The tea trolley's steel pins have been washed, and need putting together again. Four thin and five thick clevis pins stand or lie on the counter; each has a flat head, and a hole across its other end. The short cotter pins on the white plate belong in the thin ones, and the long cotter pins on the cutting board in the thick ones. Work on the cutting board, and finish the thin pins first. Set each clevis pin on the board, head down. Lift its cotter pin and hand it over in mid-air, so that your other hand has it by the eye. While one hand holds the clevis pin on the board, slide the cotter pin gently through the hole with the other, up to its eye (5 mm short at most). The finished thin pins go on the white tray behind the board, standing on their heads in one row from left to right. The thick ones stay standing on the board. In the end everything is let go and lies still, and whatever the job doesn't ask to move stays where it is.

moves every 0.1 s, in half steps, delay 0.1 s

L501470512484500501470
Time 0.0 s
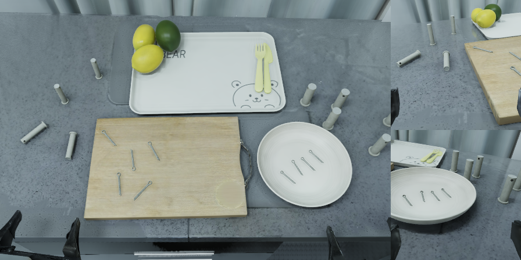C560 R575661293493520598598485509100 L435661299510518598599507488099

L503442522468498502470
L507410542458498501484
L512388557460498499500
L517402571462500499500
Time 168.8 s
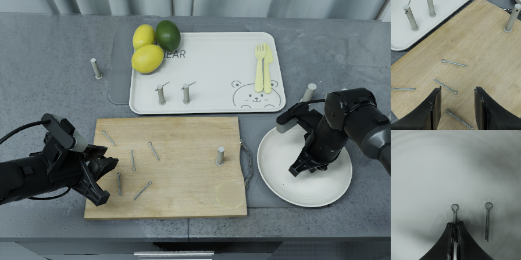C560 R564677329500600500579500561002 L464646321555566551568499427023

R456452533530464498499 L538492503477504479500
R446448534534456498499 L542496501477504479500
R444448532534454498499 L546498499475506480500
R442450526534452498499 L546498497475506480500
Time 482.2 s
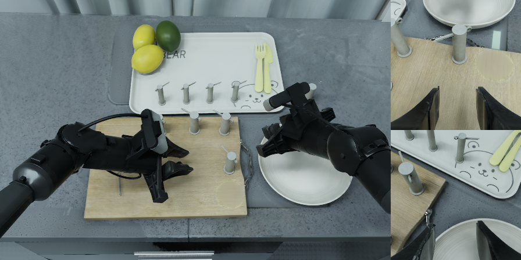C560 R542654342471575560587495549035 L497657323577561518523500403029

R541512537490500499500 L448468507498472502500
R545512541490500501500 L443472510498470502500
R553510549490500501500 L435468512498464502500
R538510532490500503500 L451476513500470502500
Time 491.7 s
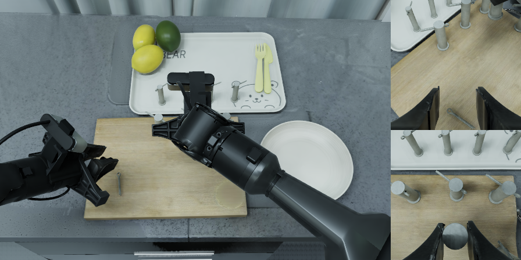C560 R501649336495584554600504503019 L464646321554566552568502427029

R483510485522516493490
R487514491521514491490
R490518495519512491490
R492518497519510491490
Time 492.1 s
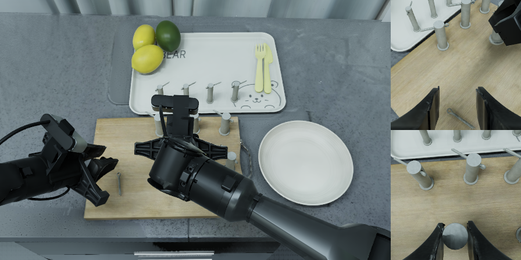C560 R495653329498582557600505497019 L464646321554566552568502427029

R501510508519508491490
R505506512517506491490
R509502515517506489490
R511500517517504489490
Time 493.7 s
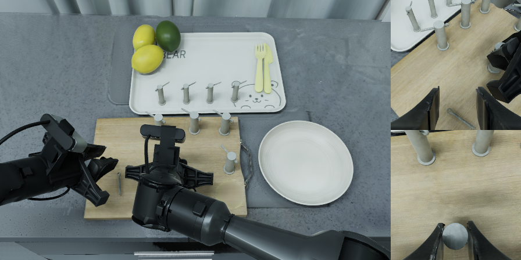C560 R491665325503581559600502492019 L463646321554566552568502427029

R519478521513502491490
R515480519512502493490
R513486513508500493490
R511490509506500496490
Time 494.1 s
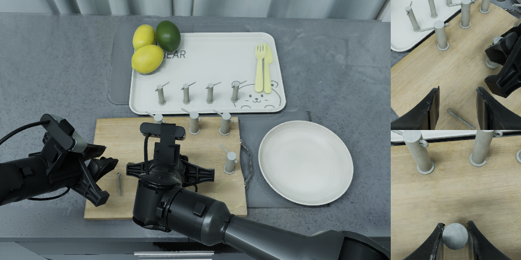C560 R492664327505578562600500492019 L463646321554566552568502427029

R506494506
R504496502
R502496500
R502496500
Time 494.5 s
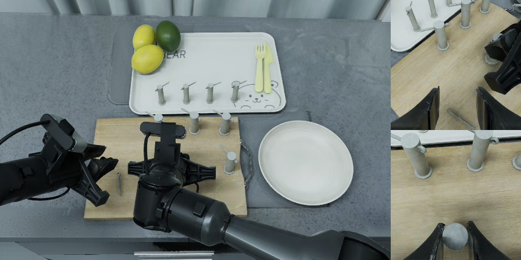C560 R492663328506577564600499493019 L463646321554566552568502427029

hold
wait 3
R500504500
R500508500
R500512502
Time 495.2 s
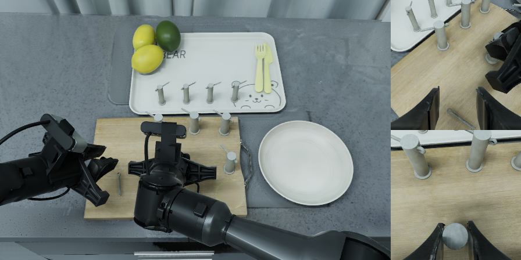C560 R493663328506577564600499493019 L463646321554566552568502427029

R498514502
R496514502
R494514502
R492510503
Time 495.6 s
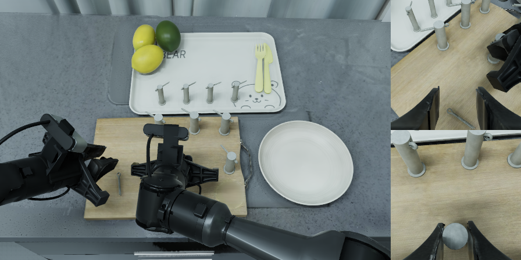C560 R494664327507577563600498491019 L463646321554566552568502427029

R492508503
R492508503
R492508503
R492508503
R492508503
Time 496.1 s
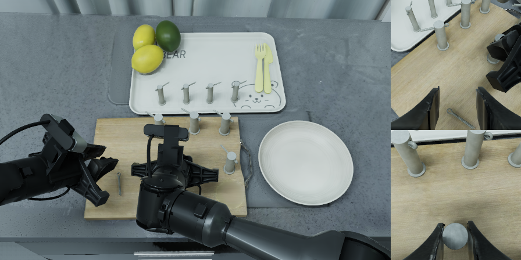C560 R494665327507577564600498491019 L463646321554566552568502427029

R494508500
R496506500
R498506500
hold
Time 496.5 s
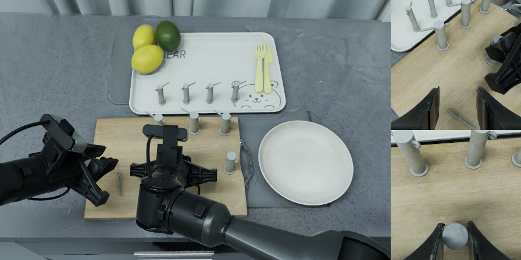C560 R493665328506577564600499492019 L463646321554566552568502427029

hold
R500502500498500500520
R500502500498500500520
R500502500500500500516
hold
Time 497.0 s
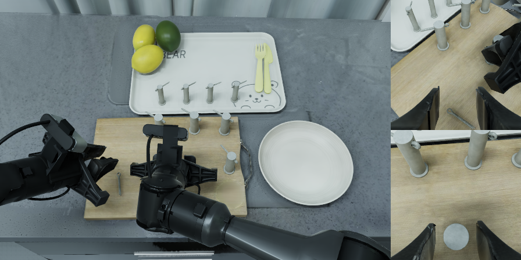C560 R493665328506577564600499492036 L463646321554566552568502427029

hold
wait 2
R499480478502500502500 L504500498488496499500
R497456458504500504500 L508500495478492497500
R499454458504502504500 L510502493476492496500
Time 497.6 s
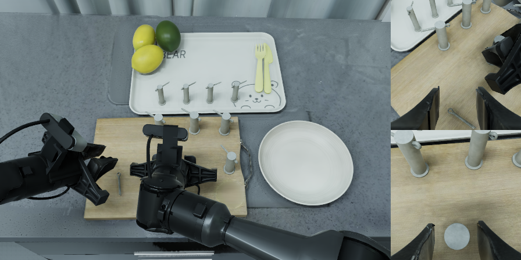C560 R493665327505576564600500492037 L463645321554566552569501428029

R499440452504500506500 L511512489472490496500
R501432448507500508500 L511520489468490496500
R503440460504502506500 L509518491472490498500
R527462480492492499500 L507522489470488500500
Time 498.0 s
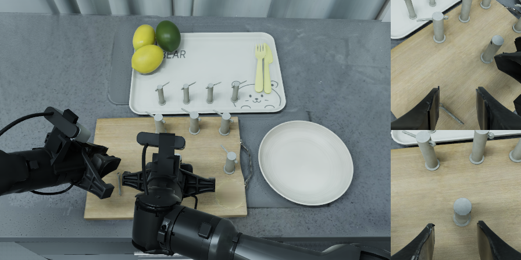C560 R491656320501575566600504494037 L465646321552572546573490433029

R550484499479480487500 L507524489468486502500
R575502507471470482500 L507526489464482502491
R583510507467466482500 L505528490462480504491
R580512503467460488500 L503530490464478506495
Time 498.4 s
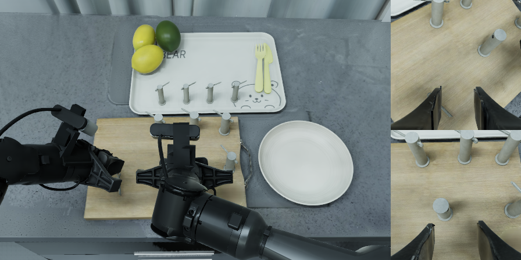C560 R499653319500581558600499502037 L466649320548579537579480442023

R574512497468456494500 L501530490464476508500
R572510493470452502500 L499530490467474510500
R567508490474450508500 L497530490469474512500
R561502486481448515500 L495530490471472514500
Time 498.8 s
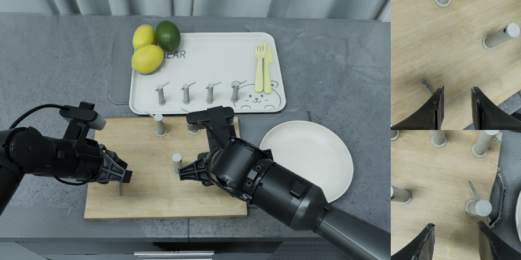C560 R515654320494590542597496523037 L467653319541587528586473458021

R555498484487448521500 L493530490471472516500
R547490487498448526500 L491530491473470518500
R541484489506450532500 L489528493475470520500
R536478496518456533500 L486528493477470522500
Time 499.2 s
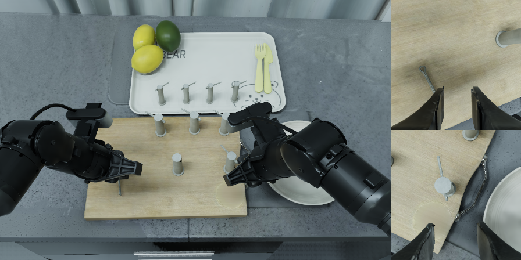C560 R530653318478592532588504548037 L467658318531593520593473476021

R534472500526460536500 L484528493479470521500
R530470506534468534500 L481528491481470523500
R525470512536476532500 L481526491483472523500
R509474515530486526500 L482520493489478521500
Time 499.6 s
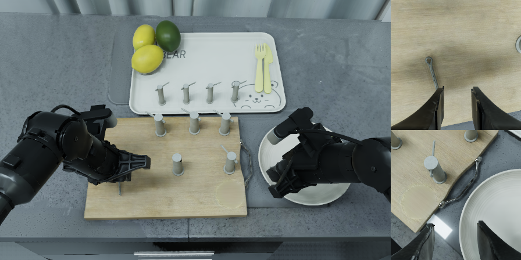C560 R541650316461585536574506567037 L467662318521597514598480495021

R505478520526492524500 L479518491491482521500
R503480520522498523500 L479516491491484521500
R501482522519500521500 L477514491491486519500
R499484522515502521500 L477514491493488518500
